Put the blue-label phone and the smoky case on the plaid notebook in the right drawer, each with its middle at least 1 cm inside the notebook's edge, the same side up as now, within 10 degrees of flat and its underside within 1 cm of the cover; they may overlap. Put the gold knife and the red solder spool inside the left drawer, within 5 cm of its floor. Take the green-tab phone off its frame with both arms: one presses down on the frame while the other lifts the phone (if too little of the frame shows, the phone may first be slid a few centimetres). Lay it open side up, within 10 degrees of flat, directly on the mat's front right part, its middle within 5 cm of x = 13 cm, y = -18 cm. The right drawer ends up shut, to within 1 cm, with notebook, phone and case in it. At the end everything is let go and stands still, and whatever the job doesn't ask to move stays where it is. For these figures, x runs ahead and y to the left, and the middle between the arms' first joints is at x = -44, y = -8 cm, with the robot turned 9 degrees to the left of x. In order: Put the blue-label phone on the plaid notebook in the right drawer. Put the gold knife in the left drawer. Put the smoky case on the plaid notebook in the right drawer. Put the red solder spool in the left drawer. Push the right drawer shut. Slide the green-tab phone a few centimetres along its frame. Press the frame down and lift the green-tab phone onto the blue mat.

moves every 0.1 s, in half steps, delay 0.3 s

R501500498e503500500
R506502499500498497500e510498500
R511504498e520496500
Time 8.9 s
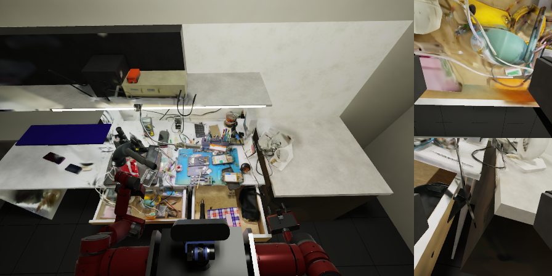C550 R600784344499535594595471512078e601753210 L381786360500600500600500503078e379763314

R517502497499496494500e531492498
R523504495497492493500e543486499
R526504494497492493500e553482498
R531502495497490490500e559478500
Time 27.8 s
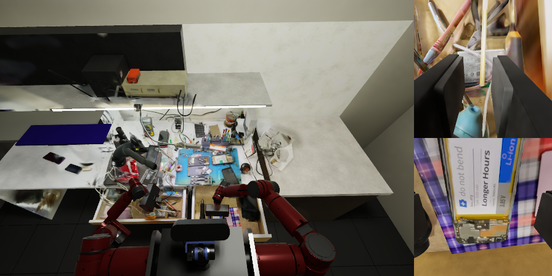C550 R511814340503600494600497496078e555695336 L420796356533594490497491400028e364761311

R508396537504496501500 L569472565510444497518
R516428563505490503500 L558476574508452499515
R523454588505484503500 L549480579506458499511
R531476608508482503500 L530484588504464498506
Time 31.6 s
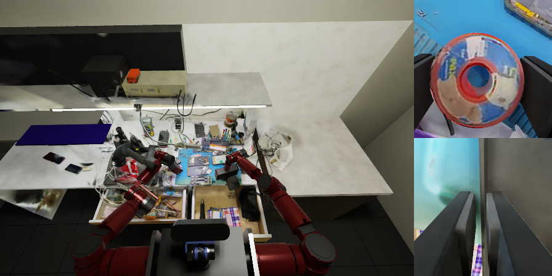C550 R526797397498600507596500529002e566702343 L442796419530593521558500418055e401725339

L500500500500500500489
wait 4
R501494498 L500496500
R500486497 L501490498
R499470494 L501478496
R500458490 L499468494
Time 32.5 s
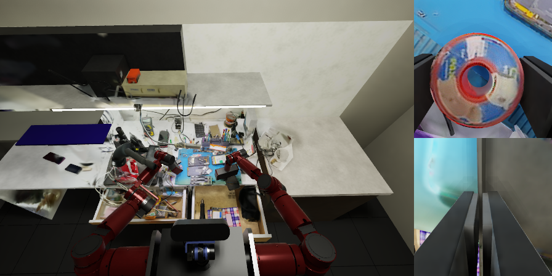C550 R526797397498600507596500530002e567700343 L443795419531593521557500418055e400725339

R503470465500508500498 L503468482
R502486440500512500498 L505470469
R505492420501512498498 L510488441
R505496410501516498498 L515500417
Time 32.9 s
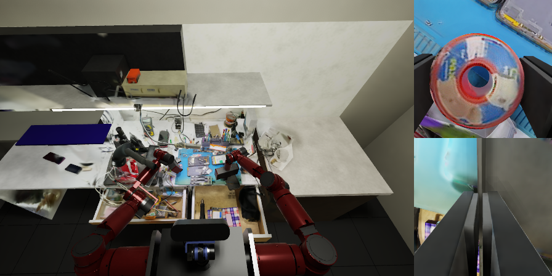C550 R525791390498600506597501525002e570691343 L444788416530593521558500418055e397732337

R505496407500516500498 L512510408499498502490
R504498405500514500498 L508512407496496502490
R506498406500514497498 L500514404495492504490
R503498406501514498498 L493514404495488507490
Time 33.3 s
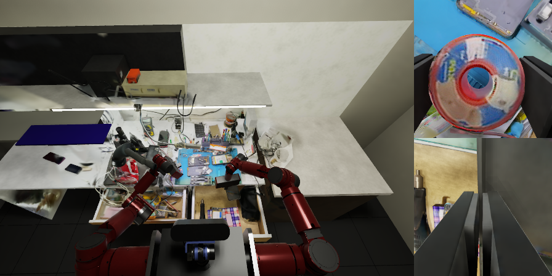C550 R525791373498600507599501514002e573680341 L446787401529593522559500419055e394745331

R501502410500514500498 L490516404493486507490
R503506414498514499499 L487516405491486509490
R503524431501510498499 L489520413493488507490
R502542445501506498499 L490524421495488504490e510546448
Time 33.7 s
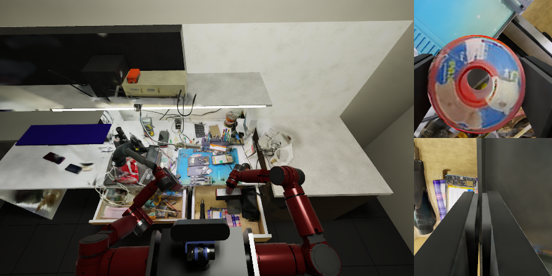C550 R526791349499600507600501500002e569671335 L444789377522596519567500426055e393759321

R503564465 L492538440499490502490e502546445
R502582484500502500499 L499550457501494498490
R500592490 L496562478503498495490
R500596493 L497572490506500492490
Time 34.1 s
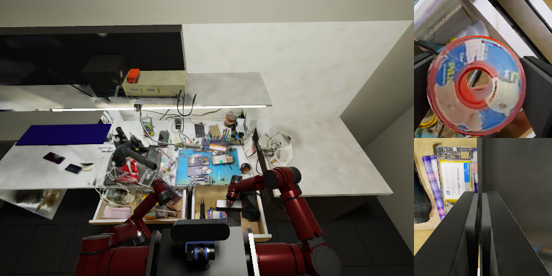C550 R526802340500600507600500495000e561675333 L442796363518596519573500432055e391768310

R502598494 L495562494505500496490
R500500500 L500500500
R500500500 L500500500
R499524509 L503512502
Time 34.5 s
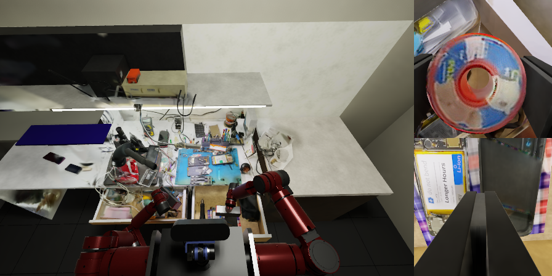C550 R526820340500600508600501495000e556685335 L442807361522595524573500432055e388773303

R502514494 L497508498
hold
hold
hold
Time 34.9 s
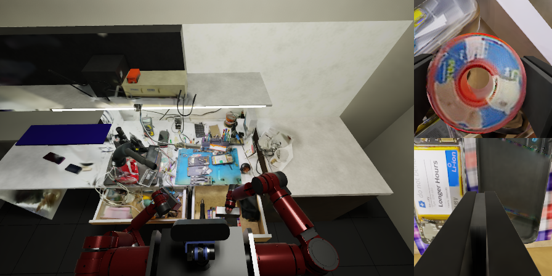C550 R526820340500600507600500495000e556689336 L442807361521595523573500432055e387774301

R504500501502500501514 L497508498
R511502498502500501506 L495514497501500498490
R525506496 L498522496
R535510496500498500500 L498528496
R543512494498496499510 L497524498
R546512494500498497510 L498520499
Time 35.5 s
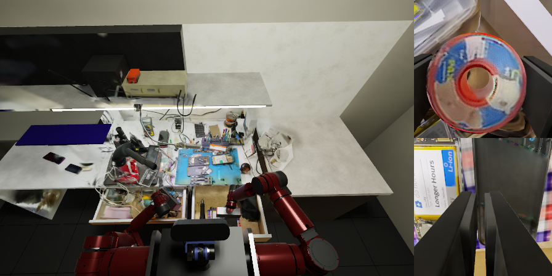C550 R530822339499600508600501496002e556688336 L442811361522594524573500432055e386775300

R546510494501498498508 L500514500e508506486
R545510493500496500506 L498508499e509506487
R538510495500498500506
R532508496
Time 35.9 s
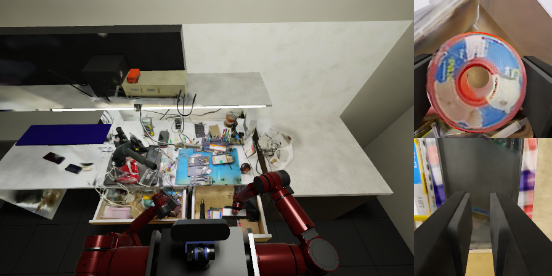C550 R538824338500600508600501498016e558688337 L441814361522595524573501432055e386775298

R522506496
R514504498
R508502499
hold
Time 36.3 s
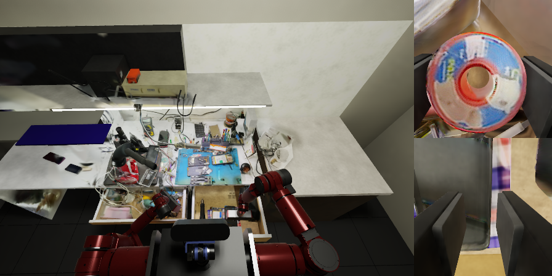C550 R545826337499600508600501499022e559689337 L441815361522595524573500432055e386776297

hold
hold
hold
R500504500
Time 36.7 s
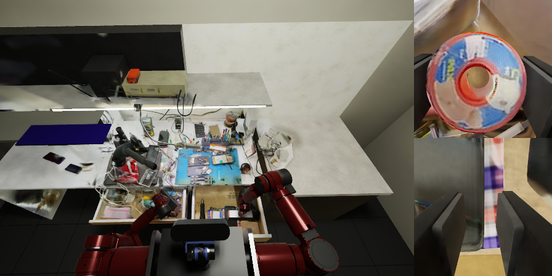C550 R546826337500600508600501499022e559689337 L441815361522595524573500432055e387776297

R499510502
R499522502498498499500 L500500500501500498514
R502532501
R500532500 L500500500500500500496
R500528500 L500500500500500500492
R500520500
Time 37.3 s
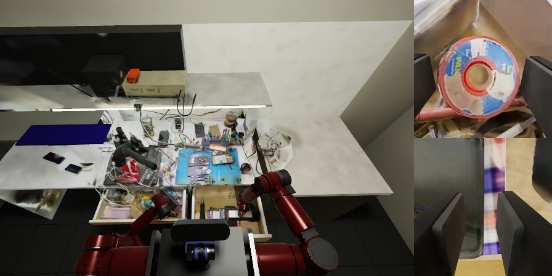C550 R546831337500600507600500499022e559693338 L441815361523594524573500432066e386776297

R501516498
R500510500
R500506500
hold
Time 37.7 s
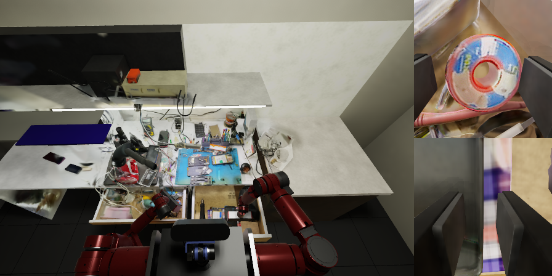C550 R546835338500600507600500499022e559697338 L441815361523594524573500432061e386776297

Le510502497
Le510502497
hold
hold
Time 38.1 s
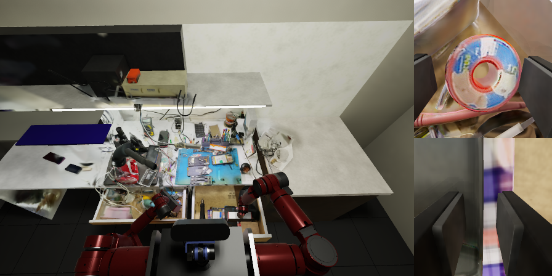C550 R546836337500600507600500499022e559699338 L441815361522594524573500432061e387776296

hold
R500500500500500500478
R500500500500500500477
R500500500500500500494
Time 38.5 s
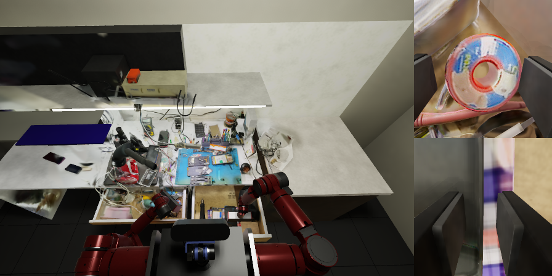C550 R546836337500600507600500499013e559699338 L441815361523594524573500432061e387776296

hold
hold
hold
hold
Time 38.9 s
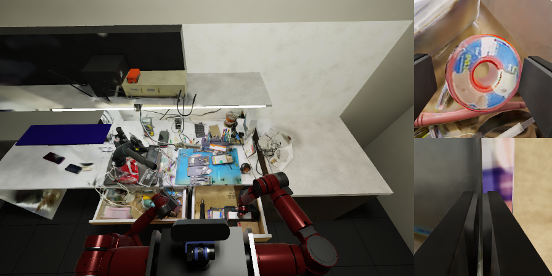C550 R546836337500600507600500499002e559698338 L441815361523594524573500432061e387776296

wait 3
R498494499
R498486499
R500476497
R500468493
R499490492
R500514490
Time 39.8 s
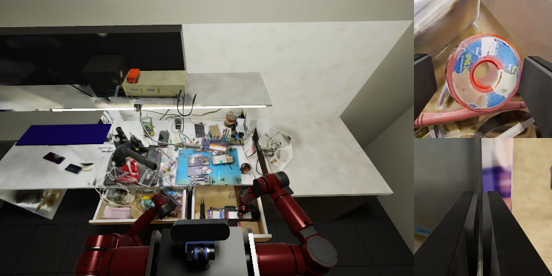C550 R546833337500600507600500500002e558697338 L441815361523594524573500432061e387776296

R501520491
R501520496
R500514497
R498508499
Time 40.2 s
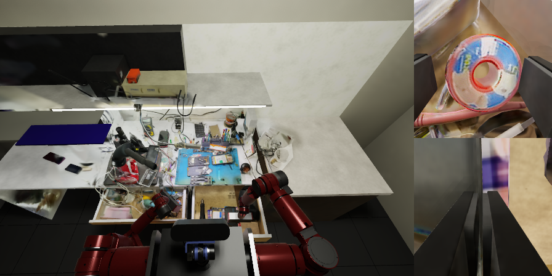C550 R546833335500600507600500500002e557696337 L441815361523594524573500432061e387776296

hold
hold
hold
hold
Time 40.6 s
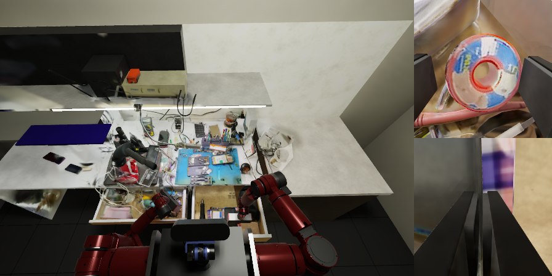C550 R546835335500600507600500500002e556698337 L441815361523594524573500432061e387776296

R500500500500500500514
R500500500500500500510
hold
hold
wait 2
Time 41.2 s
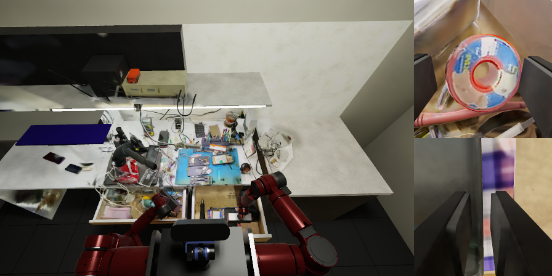C550 R546835335500600507600500500012e556698337 L441815361523594524573500432061e387776296

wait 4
R500496500 L500492500
R500492500 L500484500
R500482500 L503464500
R500472500 L503448500499500502500
R500456493494500501500 L511432508497502505500
R502442484488498499500 L518420516494504508500
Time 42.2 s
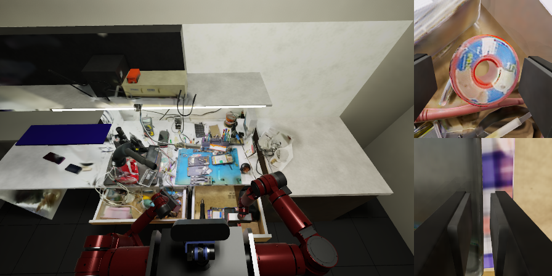C550 R546833335500600507600500499012e558695337 L441811360522595524573500432061e389775299

R501430478486500500495 L535424530505518506514
R498424472482502502495 L548436539516534504514
R499426470482502502500 L551452539524542505506
R499430467484500501500 L554460538526546504500e511478525
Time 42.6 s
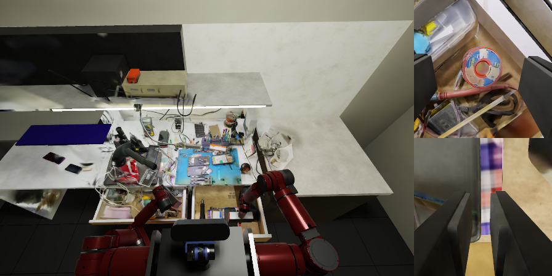C550 R546820330501600497600499501007e567686339 L446794364519596522565504424074e395768309

R500444458487500501500 L549466535526546504500e512484518
R502456450489500502500 L550468533526546504500
R503472438494500501494 L545474530527544507500
R501486430497500500494 L541478529527542507500
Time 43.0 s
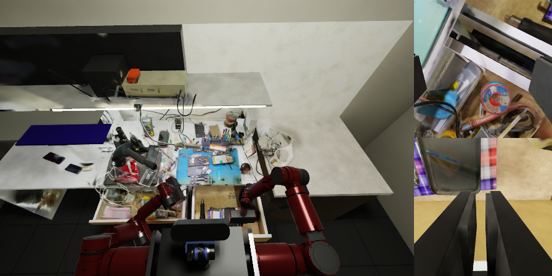C550 R546807322501599486600499501006e576678340 L457787371525591532538521410077e397763316

R506494423 L537482527529542508500e504498501
R505500420 L534484524530540509500e509506494
R505514437 L537490517529540508500
R506526457 L533494516532540511500
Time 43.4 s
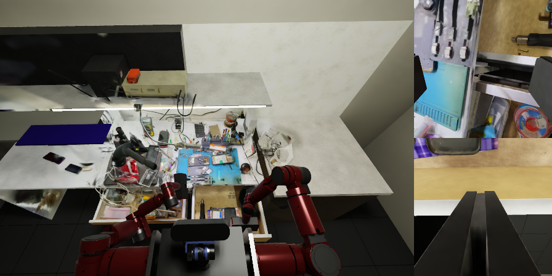C550 R546803307499598483600501500000e571673337 L466781378533585541504543410077e396760320

R503536475 L529496518533538512500e498510489
R503546490 L527498517532538513500e504516484
R502540494 L527500510527532510500
R502530497 L520500510523528509500
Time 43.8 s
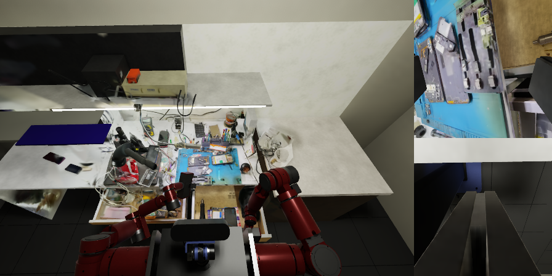C550 R547810297500599483600500501000e558676333 L475779383542575551470565430078e394761320

R501520498 L511500508514520508500e510512485
R500512497 L505500506509510504500e526520474
R500506500 L508500499
hold
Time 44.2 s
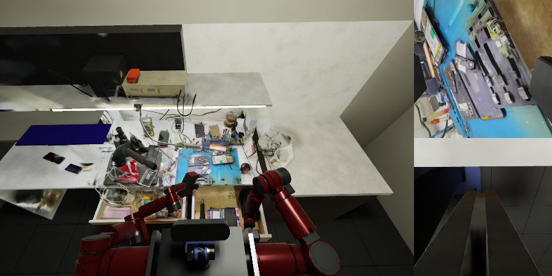C550 R547815297500598483600500501000e555682333 L478778385547570554454571447078e394762318

hold
hold
R499500504
R500500510
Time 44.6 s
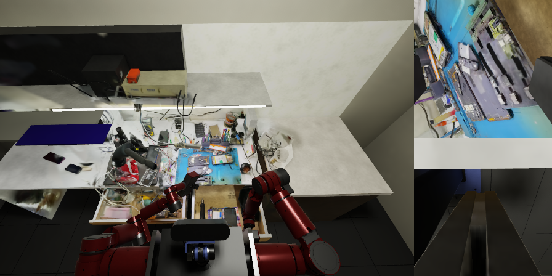C550 R547816297500598483600500501000e555683333 L480778385548569554454572448078e396764316

R500500520
R499500529
R497500545504502501500
R498500558509502501500
R498500575514500500500
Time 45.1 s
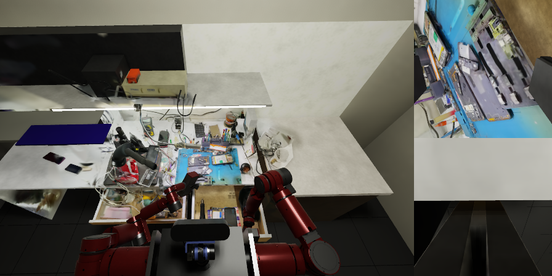C550 R547816302500599483600500501000e559683335 L480778385548569554454572448078e396764316

R499498588520500500500
R498498592522500501500
R500500593522500501500
R500500593523500499500
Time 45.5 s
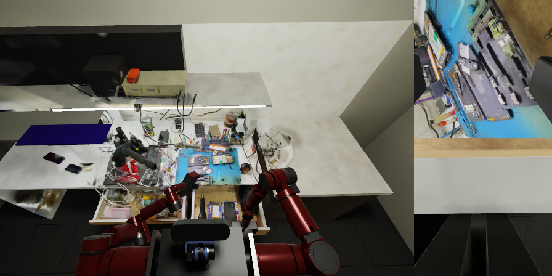C550 R547816316500600493600500501000e561681336 L480778385548569554454572448078e396764316

R499498590523500499500
R499498590522500501500
R499500590522500501500
R499500590522500501500
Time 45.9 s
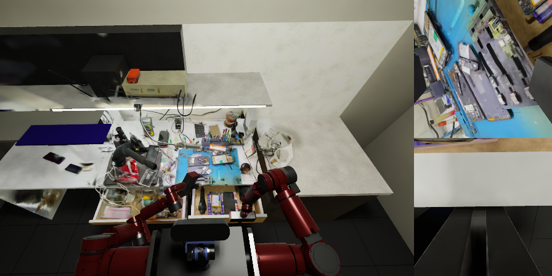C550 R547816339500599512600500501000e559679334 L480778385548569554454572448078e396764316

R499498590520500500500
R499498590521500498500
R499500590522500501500
R498500578519498501500
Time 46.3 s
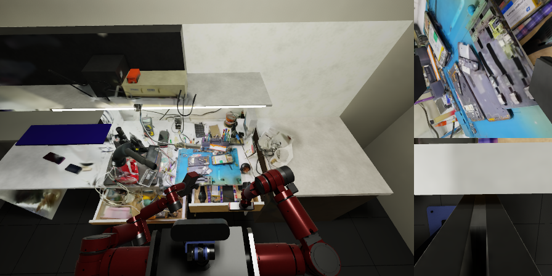C550 R547816357500597526600500501000e556681332 L480778385548569554454572448078e396764316

R501500564516500499500
R500500542510500500500
R498500523507498500500
R499500512
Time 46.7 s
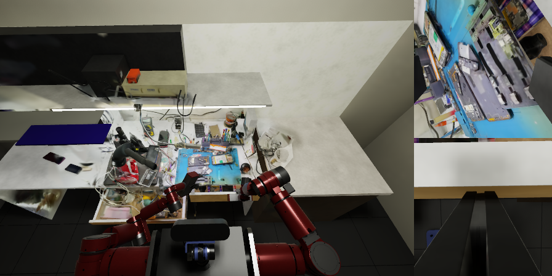C550 R547816374500592540600500501000e552684331 L480778385548569554454572448078e396764316

hold
hold
hold
hold
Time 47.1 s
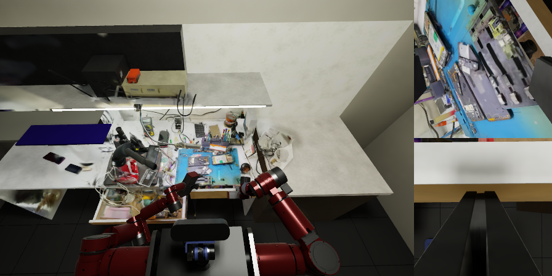C550 R547816377499590543600500501000e551686331 L480778385548569554454572448078e396764316

R500500503
R499500504
R499500504
R499500504
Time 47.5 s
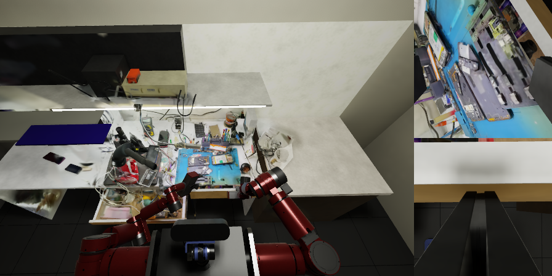C550 R547816377499590543600500501000e551686331 L480778385548569554454572448078e396764316

hold
R500500503
R501500506
R501500506
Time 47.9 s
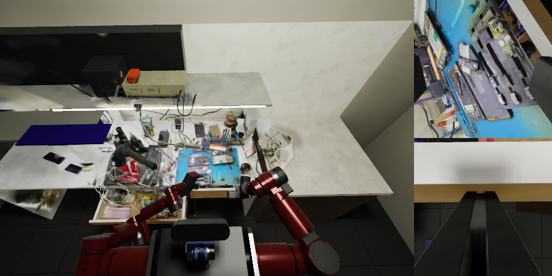C550 R546816378499590543600500501000e552686332 L480778385548569554454572448078e396764316

R499500504
hold
R500500503
R499500504
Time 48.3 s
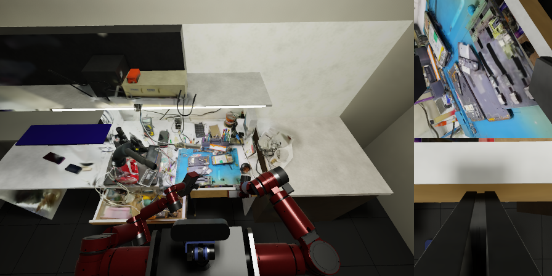C550 R546816379499590543600500501000e553686332 L480778385548569554454572448078e396764316

R501500506
R501500506
R500500500
R500500500
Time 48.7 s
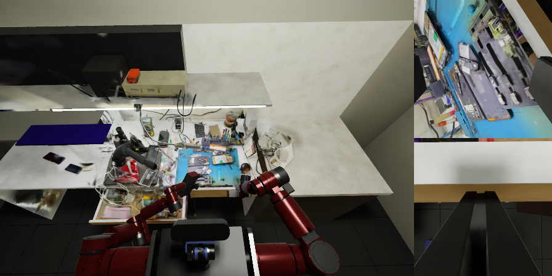C550 R546816380499590543600500501000e554686333 L480778385548569554454572448078e396764316

hold
hold
hold
R501494491
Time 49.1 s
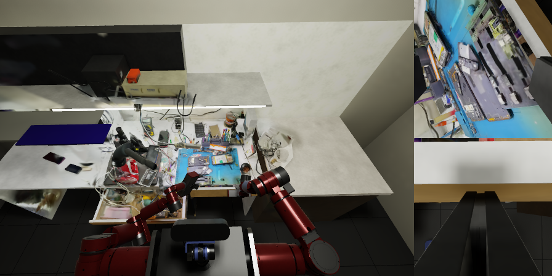C550 R546816380499590543600500501000e553686332 L480778385548569554454572448078e396764316

R500488483
R490448483
R480410486
R467390516506496502500
R458382541510492503500
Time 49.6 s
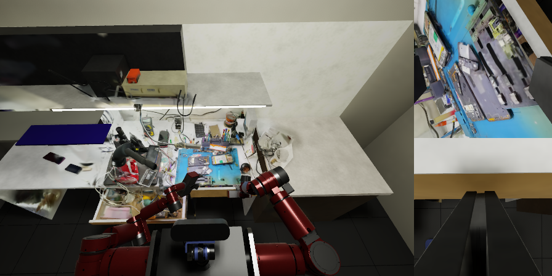C550 R546811377499591542600500502000e554680331 L480778385548569554454572448078e396764316

R453410582524484505500
R449442616537474507500
R451470623536474504500
R452486628536478504500
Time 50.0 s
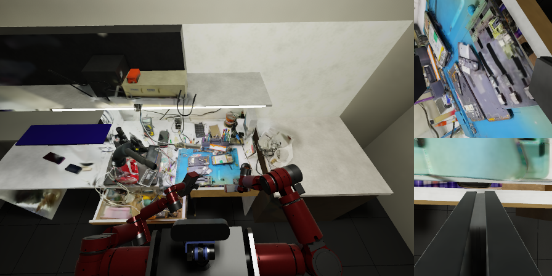C550 R535787390492584554599502512000e555670327 L480778385548569554454572448078e396764316

R454502629533482506500
R455512628530486507500
R462518625527490507500
R462522618525492506500
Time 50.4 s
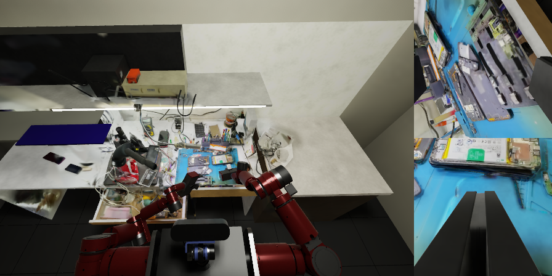C550 R525783420478565573596501528000e552684329 L480778385548569554454572448078e396764316

R480534579514496505500
R492546541503498502500
R501532523
R507526507498504503500
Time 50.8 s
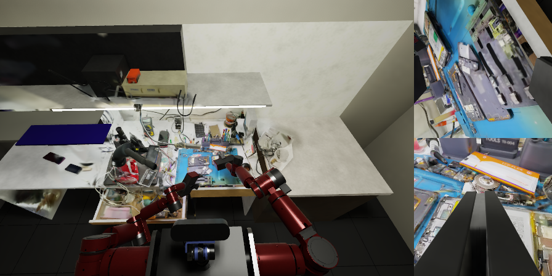C550 R517787440472553580594498534000e557702336 L480778385548569554454572448078e396764316

R499512502
R501508498
hold
hold
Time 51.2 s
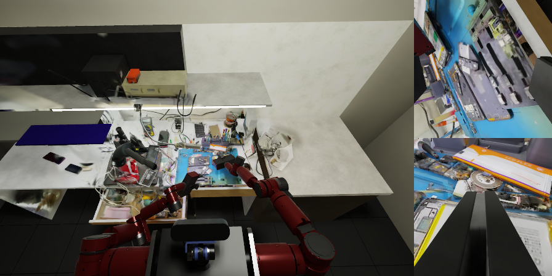C550 R517791443472552581594500533000e563711340 L480778385548569554454572448078e396764316

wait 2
R503500495
R504500491
R504500491
R503500492
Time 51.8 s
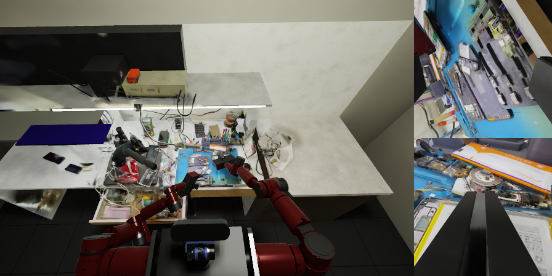C550 R518792443472552581594500533000e563711340 L480778385548569554454572448078e396764316

R505500493
R505500493
R505500493
R503500492
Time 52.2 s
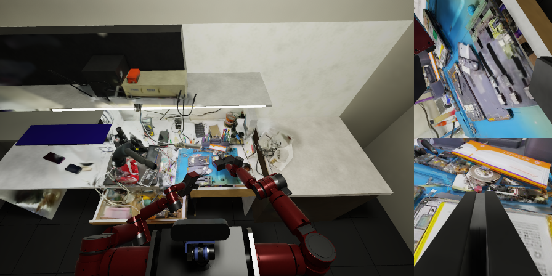C550 R519792441472552581594500533000e560709338 L480778385548569554454572448078e396764316

R502500494
R503500495
R503502495
R502502497
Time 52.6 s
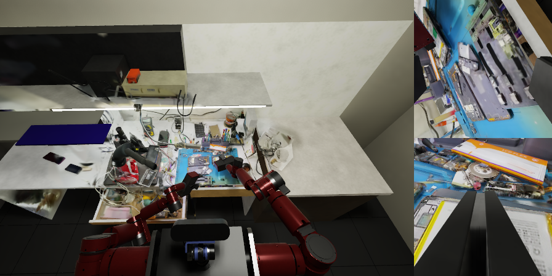C550 R519791439472552581594500533000e557708336 L480778385548569554454572448078e396764316

R501500496
R502500497
R502500497
R503502495
